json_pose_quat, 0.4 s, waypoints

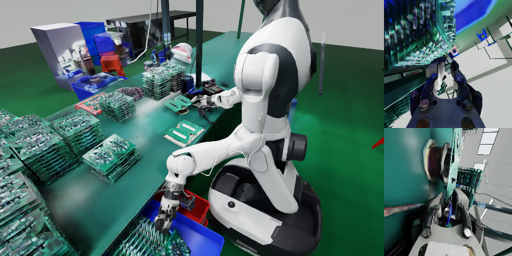R 451 -99 60, 94 21 -26, 26 6 96, 20. L 128 658 -14, -18 75 -63, -87 18 46, 11. Camera -118 861 703, 40 -67 -62, -86 -51 0
{"right": {"position": [0.451, -0.099, 0.060], "rotation": [0.380, 0.495, 0.622, 0.473], "gripper": 0.020}, "left": {"position": [0.128, 0.658, -0.014], "rotation": [0.145, -0.496, 0.755, 0.403], "gripper": 0.011}}

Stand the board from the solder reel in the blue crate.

{"right": {"position": [0.451, -0.098, 0.061], "rotation": [0.379, 0.495, 0.622, 0.473], "gripper": 0.000}, "left": {"rotation": [0.146, -0.492, 0.757, 0.403], "gripper": 0.010}}
